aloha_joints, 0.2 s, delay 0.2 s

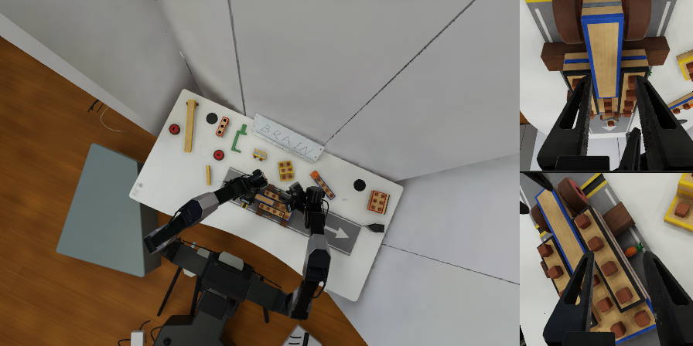R joints 18 126 -86 18 39 -25, 413 -91 111, 12 71 -69, 80 -48 -36, 45. L joints -35 136 -116 53 -9 -124, 365 29 107, 3 -30 -95, 100 -3 4, 40. Camera 330 -4 1430, 10 4 -99, 41 -91 0
[-0.620, 2.368, -2.018, 0.925, -0.165, -2.170, 0.41, 0.311, 2.204, -1.494, 0.307, 0.680, -0.429, 0.46]

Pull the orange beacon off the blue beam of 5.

[-0.572, 2.257, -1.929, 0.786, -0.254, -2.036, 0.47, 0.175, 2.273, -1.535, 0.214, 0.738, -0.582, 0.47]
